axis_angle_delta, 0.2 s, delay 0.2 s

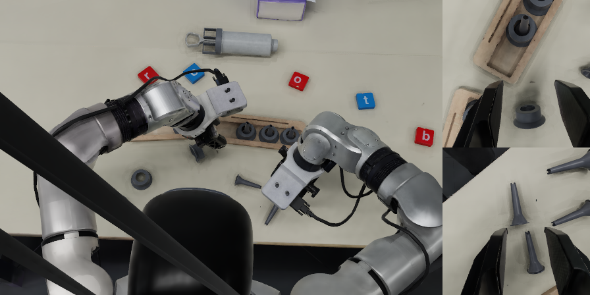R 244 -114 54, -22 27 -94, 58 81 9, 33. L 345 7 63, 17 -40 -90, -90 -43 2, 45. Camera -77 -31 955, 40 3 -91, 7 -100 0

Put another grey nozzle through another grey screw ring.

right position: -0.2 0.0 -0.6; rotation: -0.69 -0.49 0.52 9.1; gripper: 3.3
left position: -1.3 2.1 -0.4; rotation: 0.54 0.32 0.78 4.6; gripper: 4.5
